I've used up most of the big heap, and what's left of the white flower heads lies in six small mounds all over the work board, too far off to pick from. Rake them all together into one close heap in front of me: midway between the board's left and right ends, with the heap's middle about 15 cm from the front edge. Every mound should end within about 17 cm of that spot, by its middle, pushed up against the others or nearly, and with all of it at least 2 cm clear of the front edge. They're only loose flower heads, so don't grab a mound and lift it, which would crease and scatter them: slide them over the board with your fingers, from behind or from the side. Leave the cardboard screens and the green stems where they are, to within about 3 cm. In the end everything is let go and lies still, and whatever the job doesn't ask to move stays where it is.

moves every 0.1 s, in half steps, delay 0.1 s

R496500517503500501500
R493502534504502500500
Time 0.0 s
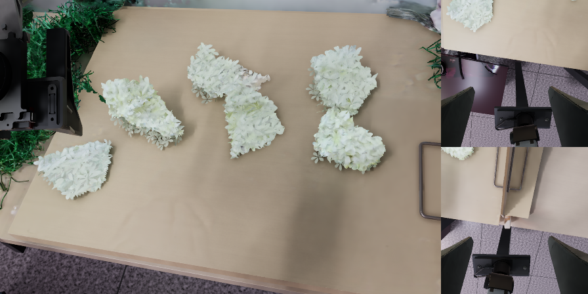C557 R569600313501589546600501495087 L432599322503588548600499495087

R484504574511504504493 L496504506500490496500
R475506607516506506493 L490510513499480492500
R461508635520512511492 L478524529496452482492
R452506650523516512500 L465538546494428472492
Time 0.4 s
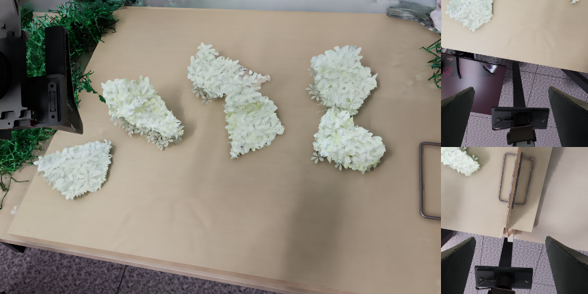C557 R565605329499586550600504496080 L431600324502588548600496503085

R443508654524520516494 L450556557492404462491
R442514652523524518500 L442566562490388456500
R440524648523528523495 L435574561491378454493
R439528646524530525500 L431578561493374453500
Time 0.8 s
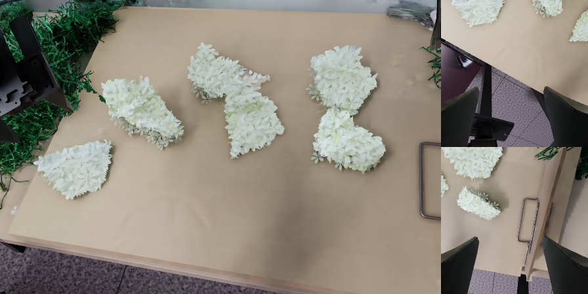C557 R555611355496580560599512491073 L422610334496590543583479552075

R440538642520532526494 L424586555493372455493
R441546639519534529500 L418592551492370456500
R448560636520538531494 L412602543491370458494
R454570634519540533500 L405610537491368460500
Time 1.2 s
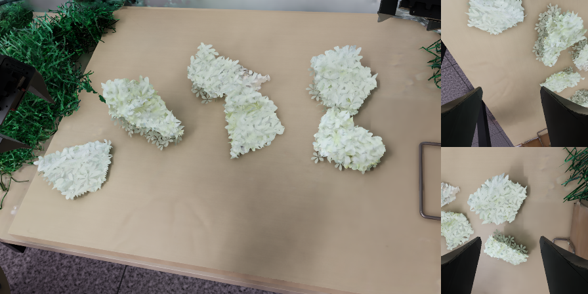C557 R545624379494573568595525480066 L409625343491594534530470591067

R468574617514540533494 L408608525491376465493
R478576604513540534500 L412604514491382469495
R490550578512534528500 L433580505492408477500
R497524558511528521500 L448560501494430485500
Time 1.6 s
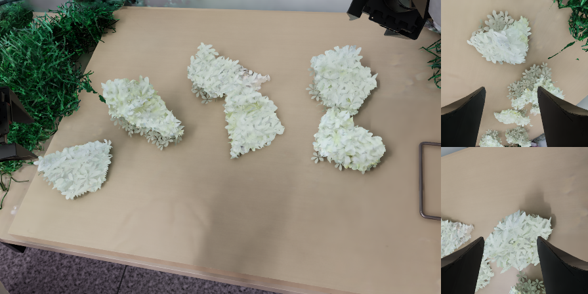C557 R541641394496570571585539466061 L396642346490597522469476592061

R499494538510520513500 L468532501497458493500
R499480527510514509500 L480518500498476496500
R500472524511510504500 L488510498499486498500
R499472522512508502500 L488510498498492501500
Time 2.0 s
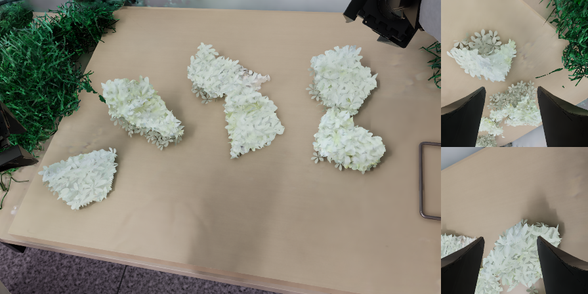C557 R541644396497570572581543460061 L394645347490598519454478586061

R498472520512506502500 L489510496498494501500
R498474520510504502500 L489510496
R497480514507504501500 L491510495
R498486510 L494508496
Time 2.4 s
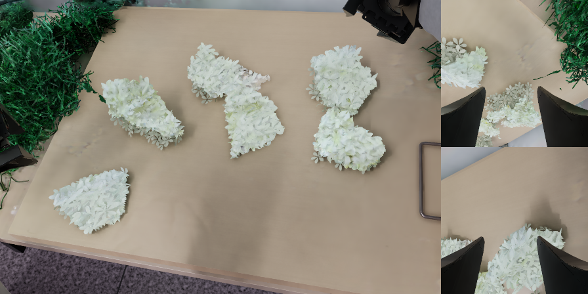C557 R541641399499567574580546461061 L393645347489598519452478585061

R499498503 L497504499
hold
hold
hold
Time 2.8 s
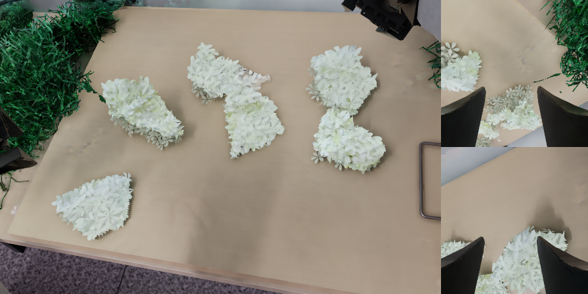C557 R541641399499566575580546460061 L392646346489598518452479585061

L501492487501502502500
L504486474502506506500
L513490440501514508500
L520482415501524513500
L525500417495526509500
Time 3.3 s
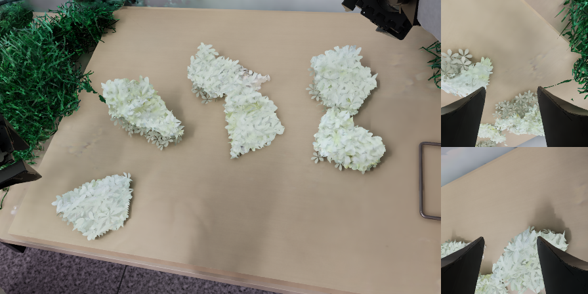C557 R541641399499566575580546460061 L394650340490598515454482587061

L526528434488528503500
L527556458483524496500
L526564469481520491500
L520558485483514490500
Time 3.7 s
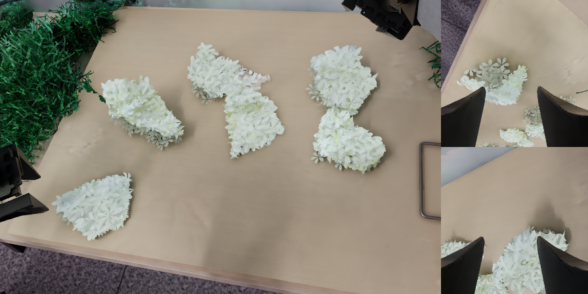C557 R541641399499566575580546460061 L398656329492599509463489592061

L519558489483512490500
L515542494486510493500
L513530499491510495500
L532518503497508497500
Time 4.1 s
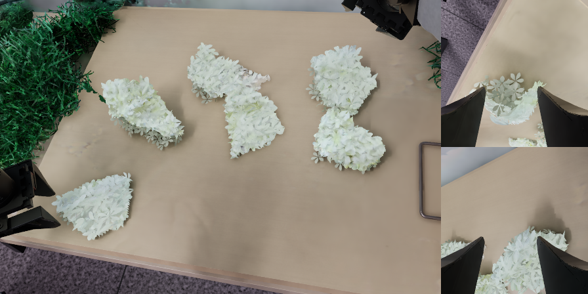C557 R541641399499566575580546460061 L400666326499600498465501594061

L553512505500508500500
L581510506500506500500
L597502508
L604488514505500502500
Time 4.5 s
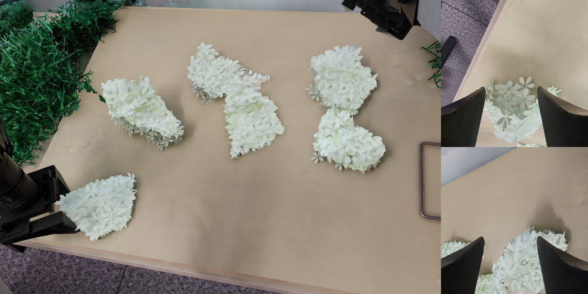C557 R541641399499566575580546460061 L411672326500600494470506595061

L604476518508498503500
L605474520511494504500
L606474517510494502500
L607476515510492502500
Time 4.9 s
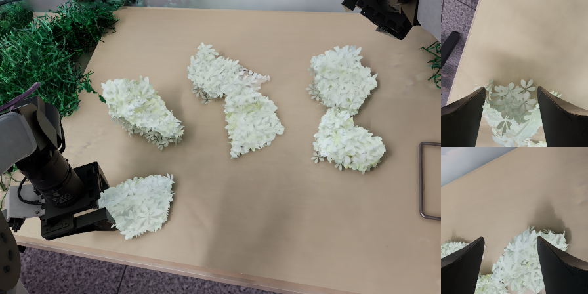C557 R541641399499566575580546460061 L428672327499600494472506596061

L605476515509492500500
L600478515509492500500
L593476514509492500500
L573476512508492499500
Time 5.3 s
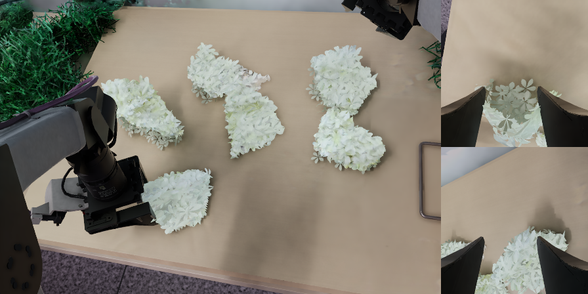C557 R541641399499566575580546460061 L445672328497600494471505596061

L557476510508492499500
L529454516516494497500
L514432522525496498500
L506392548543508499500
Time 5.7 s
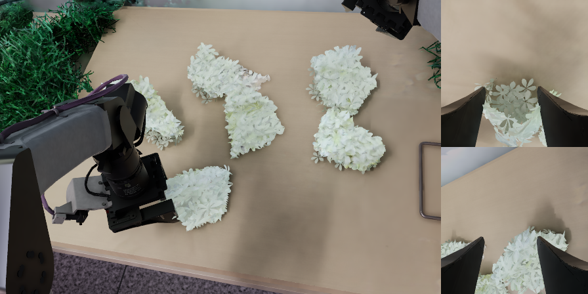C557 R541641399499566575580546460061 L450670329497600497468502595061

L502366569555518500500
L502350604565540509500
L504340634570556520500
L505348651567570534500
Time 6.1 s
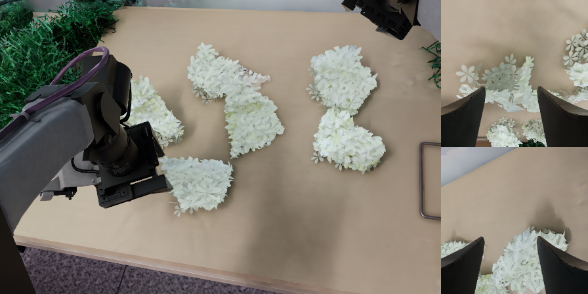C557 R541641399499566575580546460061 L450655340496598521477478595061

L505364653561578545500
R494502487495500498500 L504398660550584559500
R491504474492502497500 L508432658539586570500
R482508438482508493500 L509458662533586581500
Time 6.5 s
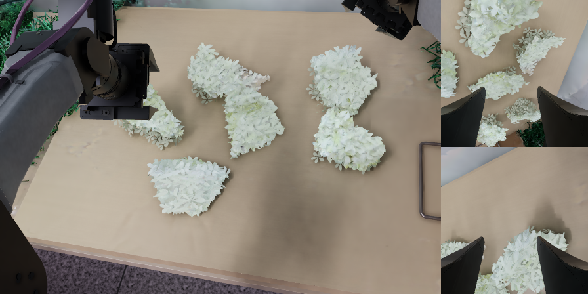C557 R541641399499567574580545460061 L449636372491581558523445581061

R474508405476512489500 L508468664530584589500
R472492366472516482500 L507488665527580597500
R479462352477518477500 L507506665525576603500
R495446358485520476500 L507526645518568601500
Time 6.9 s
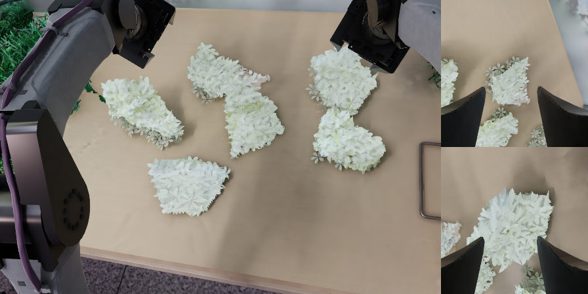C557 R535650379508582557582528449061 L450637402486565575572454553061

R508450374490520476500 L507538630513560601500
R518466405493518479500 L506528593510546583500
R519476428495516483500 L505510566507536567500
R517480458500512489500 L504484535507524541500
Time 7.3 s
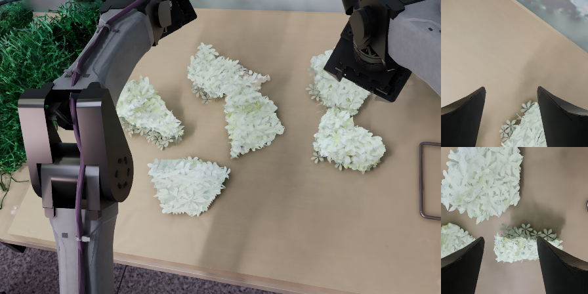C557 R534646364518584551581516444061 L450648418482557580593484532061

R514478472503508492500 L506462524509514525500
R509474481505506496500 L510456513510510513500
R508472483506504498500 L512462512508506508500
R506472484506504498500 L514470507507506506500
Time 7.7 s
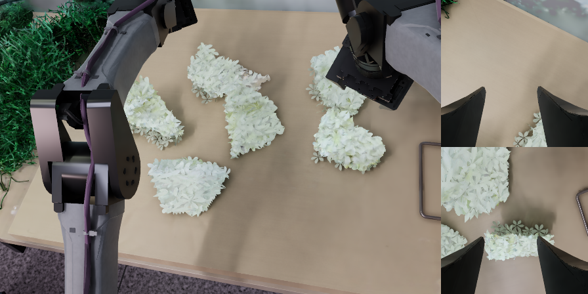C557 R535647361522584549580513441061 L449648421481554582597496526061

R506472484506504498500 L514472507506506504500
R504474489 L514476507505504502500
R503486492 L511476506
R501500493 L508484503
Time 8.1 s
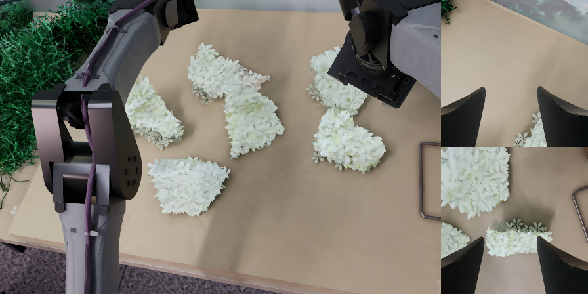C557 R536642360524582551579514441061 L451644422481551584597497524061

R500508496
R499506498 L499504498
L499504498
L499504498
